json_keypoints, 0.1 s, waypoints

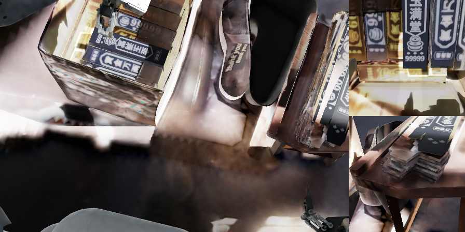R 297 -331 382, 92 25 -28, 26 -97 -1, 101. L 545 201 420, 0 0 -100, -100 9 0, 101. Camera 95 -34 1465, 24 6 -97, 23 -97 0
{"right": {"points": [185.8, -361.0, 415.8, 280.8, -272.0, 382.3, 312.6, -389.1, 381.0]}, "left": {"points": [544.6, 200.7, 540.0, 484.5, 206.1, 419.9, 605.1, 195.7, 420.1]}}

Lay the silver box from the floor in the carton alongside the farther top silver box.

{"done": true}
